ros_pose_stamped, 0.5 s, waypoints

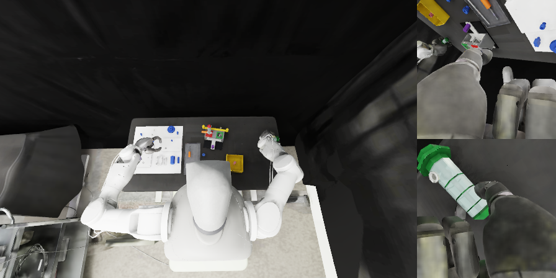R 530 -469 31, 7 -65 -75, -99 -11 0, 27, tips -40 -78 197, -39 -113 197, -19 -77 100, 0 -79 94, 19 -84 81. L 436 319 198, 8 -56 -83, 99 13 1, 29, tips -43 80 196, -41 115 197, -17 76 101, 2 78 95, 22 81 85. Camera 48 -4 1268, 37 0 -93, -1 -100 -1
right_pose: {position: {x: 0.5295, y: -0.4690, z: 0.0306}, orientation: {x: 0.699, y: -0.624, z: 0.260, w: 0.234}}
right_gripper: {position: 0.0270}
right_thumb: {thumb_x: -0.0404, thumb_y: -0.0779, thumb_z: 0.1975}
right_index: {index_x: -0.0393, index_y: -0.1132, index_z: 0.1973}
right_middle: {middle_x: -0.0189, middle_y: -0.0767, middle_z: 0.0998}
right_ring: {ring_x: -0.0002, ring_y: -0.0791, ring_z: 0.0938}
right_little: {little_x: 0.0193, little_y: -0.0842, little_z: 0.0813}
left_pose: {position: {x: 0.4364, y: 0.3185, z: 0.1978}, orientation: {x: 0.631, y: 0.718, z: -0.189, w: 0.226}}
left_gripper: {position: 0.0288}
left_thumb: {thumb_x: -0.0431, thumb_y: 0.0797, thumb_z: 0.1960}
left_index: {index_x: -0.0410, index_y: 0.1150, index_z: 0.1968}
left_middle: {middle_x: -0.0165, middle_y: 0.0762, middle_z: 0.1013}
left_ring: {ring_x: 0.0019, ring_y: 0.0781, ring_z: 0.0948}
left_little: {little_x: 0.0216, little_y: 0.0809, little_z: 0.0849}

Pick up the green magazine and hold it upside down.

right_pose: {position: {x: 0.5310, y: -0.4702, z: 0.0717}, orientation: {x: 0.698, y: -0.624, z: 0.261, w: 0.235}}
right_gripper: {position: 0.0000}
right_ring: {ring_x: -0.0002, ring_y: -0.0790, ring_z: 0.0939}
left_pose: {position: {x: 0.4363, y: 0.3184, z: 0.1977}, orientation: {x: 0.631, y: 0.718, z: -0.189, w: 0.226}}
left_gripper: {position: 0.0314}
left_index: {index_x: -0.0410, index_y: 0.1149, index_z: 0.1967}
